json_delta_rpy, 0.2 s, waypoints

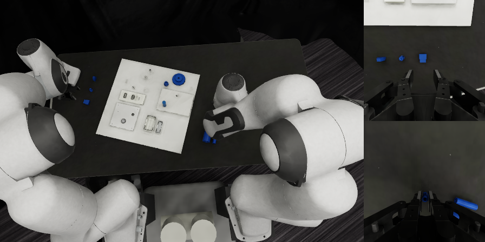R 357 -176 40, 0 0 -100, -100 0 0, 11. L 490 425 111, -1 0 -100, -95 31 1, 38. Camera 20 7 1091, 30 -2 -95, -9 -100 -1

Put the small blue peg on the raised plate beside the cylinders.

{"right": {"position": {"x": -3.7, "y": -4.1, "z": -2.9}, "rotation": {"roll": 0.1, "pitch": 0.3, "yaw": -0.4}, "grip": 0.00}, "left": {"position": {"x": 0.1, "y": -0.2, "z": 0.2}, "grip": 0.45}}
